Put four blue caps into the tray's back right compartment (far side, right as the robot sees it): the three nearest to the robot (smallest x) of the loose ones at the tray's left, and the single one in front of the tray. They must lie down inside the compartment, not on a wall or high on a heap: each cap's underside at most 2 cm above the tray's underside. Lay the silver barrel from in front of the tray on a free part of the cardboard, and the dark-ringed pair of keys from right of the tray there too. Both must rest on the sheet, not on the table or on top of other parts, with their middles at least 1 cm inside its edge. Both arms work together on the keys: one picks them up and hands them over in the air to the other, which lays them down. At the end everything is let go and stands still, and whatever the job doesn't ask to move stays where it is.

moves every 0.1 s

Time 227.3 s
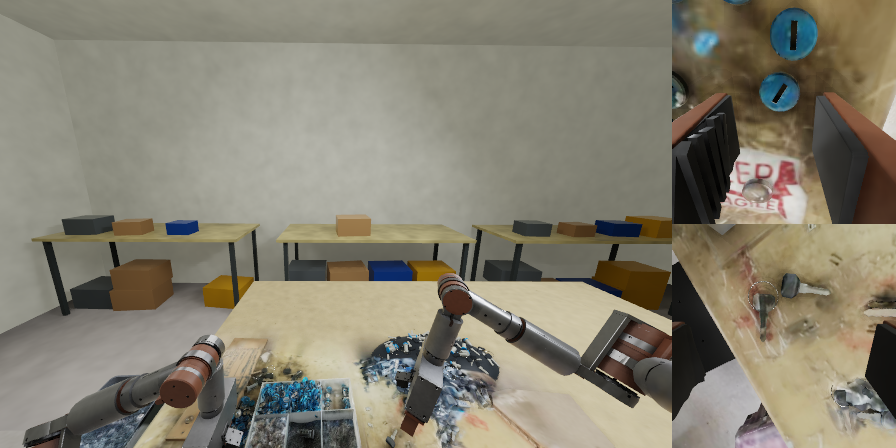C512 R542633353476597501546511588072e628592337 L435656344494600501506502400031e372618330 E500512

L501502500
L501502500
L500502500
L500502500
L500502500e502506496
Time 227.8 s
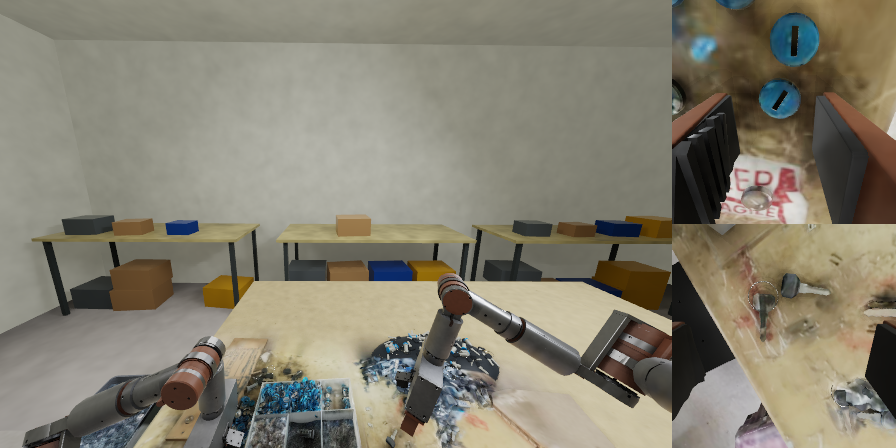C512 R542633353476597501546511588072e628592337 L435657344494600501506502400031e372619329 E500512

L500503500e502507496
L501503499
hold
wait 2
L500499500
L500498499
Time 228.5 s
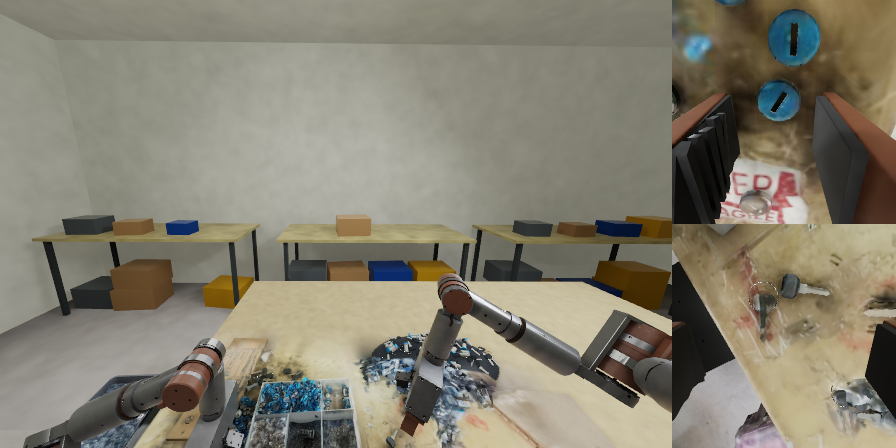C512 R542633353476597501546511588072e628592337 L435658344494600501506502400031e373620329 E500512

L500498499
hold
hold
L500500500500500500493
L500500500500500500493
L500500500500500500485
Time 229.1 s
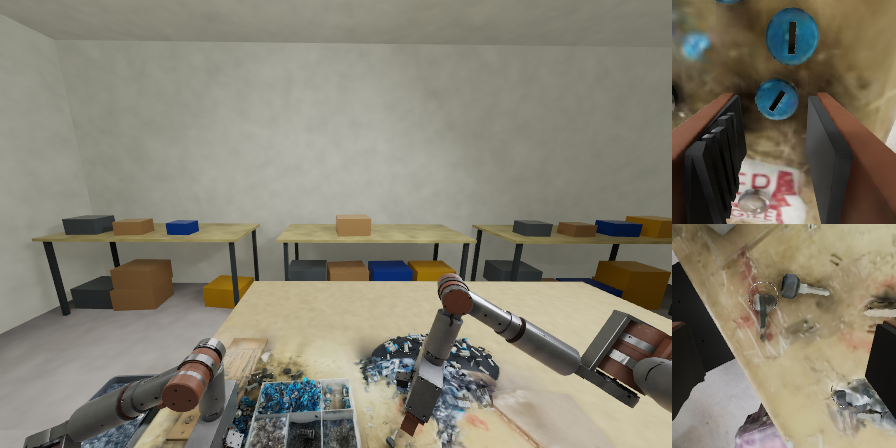C512 R542633353476597501546511588072e628592337 L435658344494600501506502400021e373620329 E500512

L500500501500500500486
L500500500500500500495
L500500500500500500495
L500500500500500500495
L499495500500500500505
L499490500
L500491500
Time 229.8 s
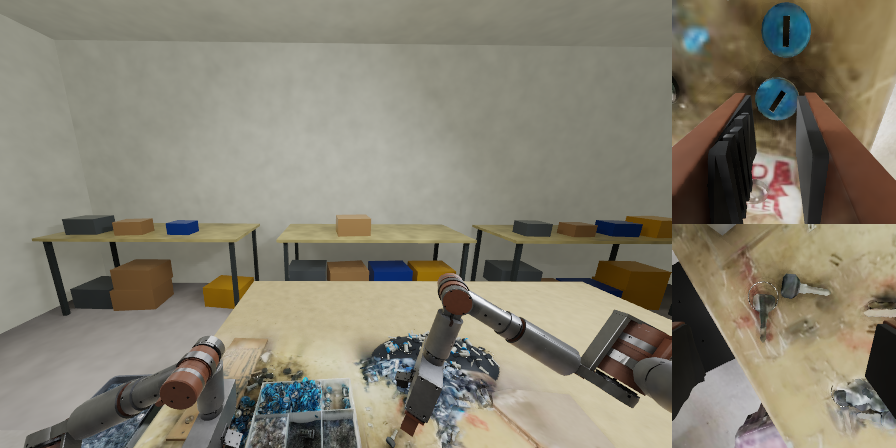C512 R542633353476597501546511588072e628592337 L435656343494600501506501400016e373620329 E500512

L500492501
L500495500
hold
hold
hold
L502493500
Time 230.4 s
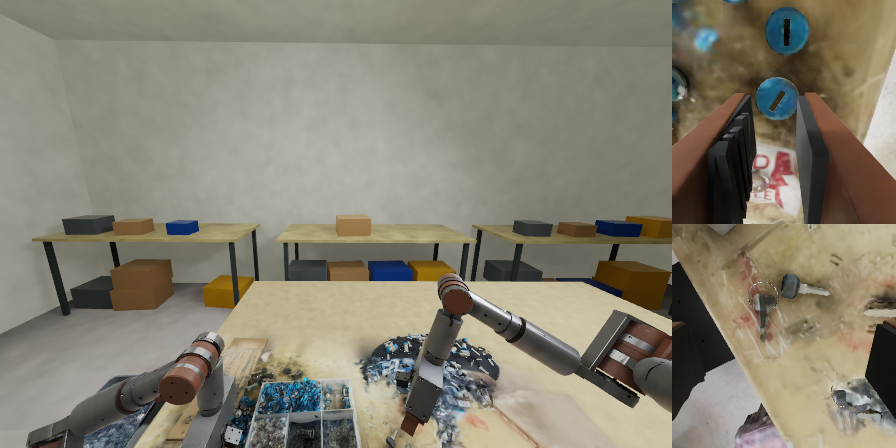C512 R542633353476597501546511588072e628592337 L435654343494600501506501400016e373619330 E500512

L505487501
L510475502
L514464502e515470519
L525471509501500498500e517469519
L531482515501500497500
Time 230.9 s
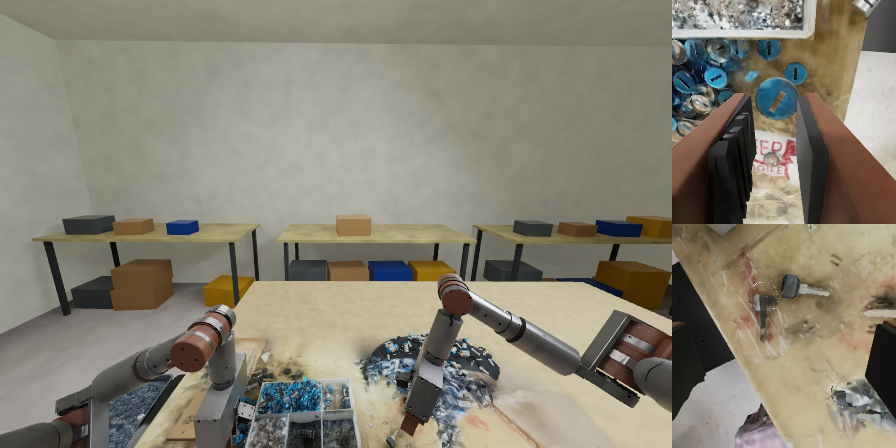C512 R542633353476597501546511588072e628592337 L444640346496600501507502400016e382608337 E500512

L541490521500499496500
L549497526500498496500
L550498527501498496500
L551497527500498495500
L551498527500498495500
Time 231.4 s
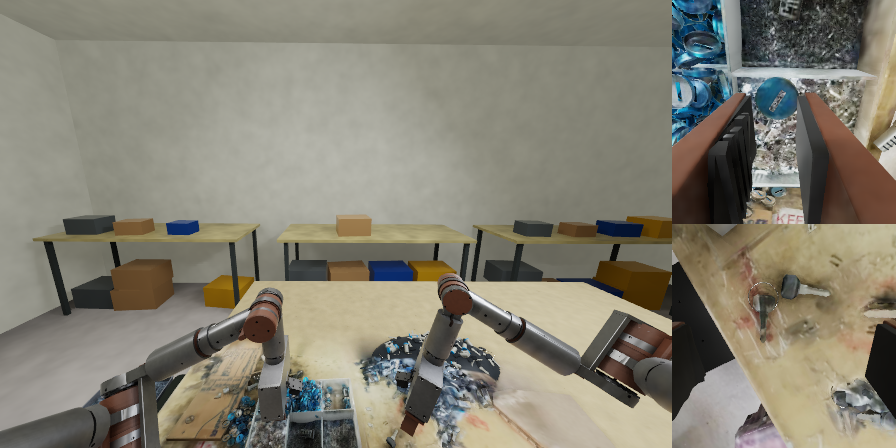C512 R542633353476597501546511588072e628592337 L470639360504600501510501401016e401601340 E500512

L550498526501498495500e544491496
L550497526500498496500e545489494
L551497525500499495500
L543501521500499496500
L535506517500498497500
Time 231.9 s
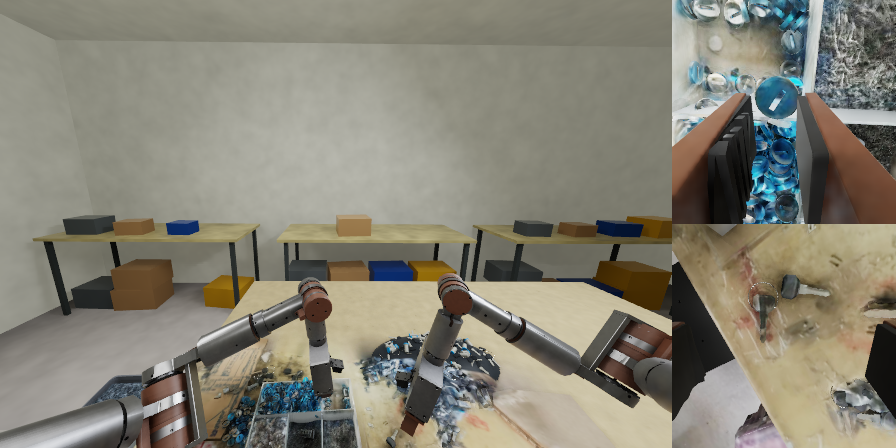C512 R542633353476597501546511588072e628592337 L495640374513599502513500401016e422594338 E500512

L522516511
L512525505
L506528501
L502528499
L501520500
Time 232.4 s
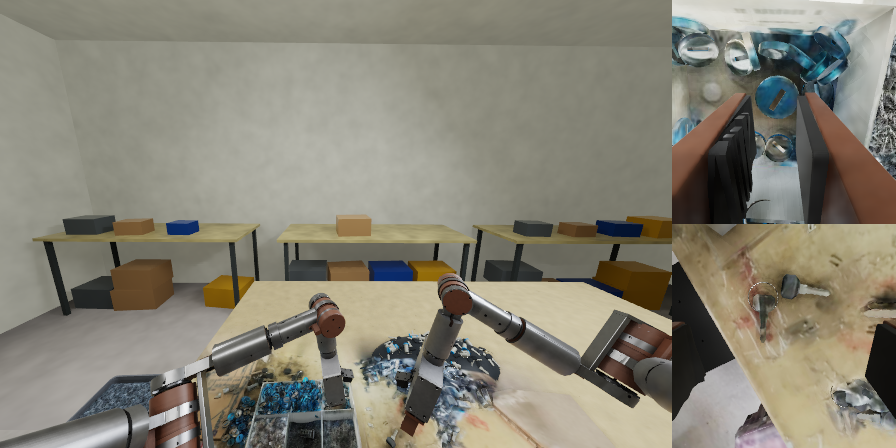C512 R542633353476597501546511588072e628592337 L501652377514599503514501401016e426596335 E500512

L500512499
L500505499500500500514
L500501500500500500508
hold
hold
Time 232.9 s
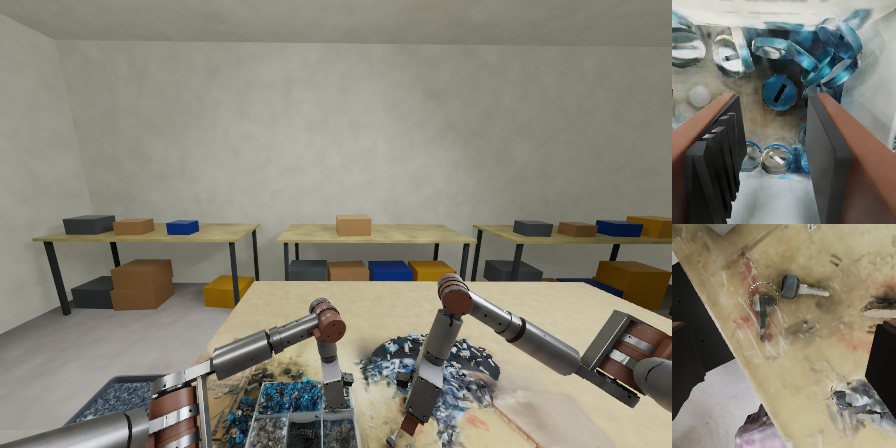C512 R542633353476597501546511588072e628592337 L501654376514599503514501401025e427597335 E500512

hold
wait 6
L500493500
L500485500
L499472499
L498462499
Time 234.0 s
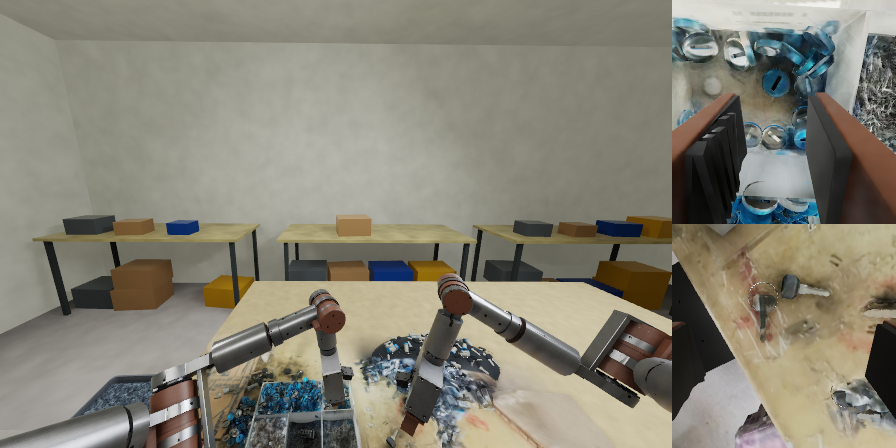C512 R542633353476597501546511588072e628592337 L500648376513599502514500401025e427595335 E500512

L489469494500499501500
L479479488500498502500
L465491481499497503500
L454500475499496503500
L450503473499496504505
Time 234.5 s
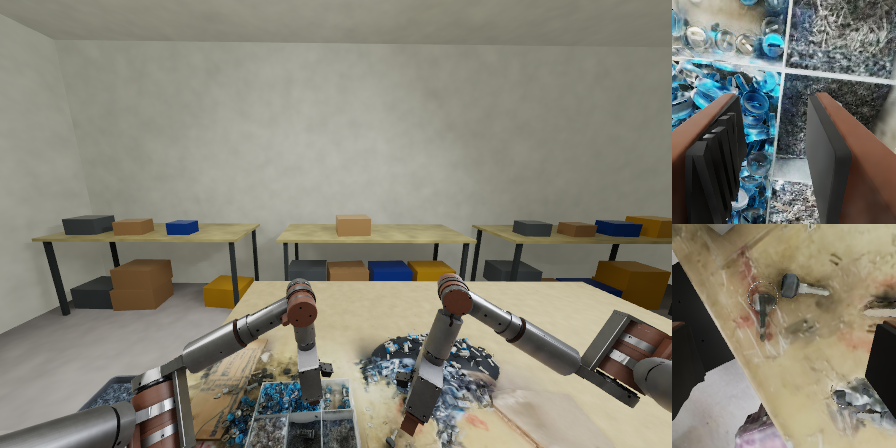C512 R542633353476597501546511588072e628592337 L486637367509600502519501402025e416598338 E500512

L448504472499496505505
L449503472499495504500
L449503472499495504500
L450503472499496504500
L451502472499496504500
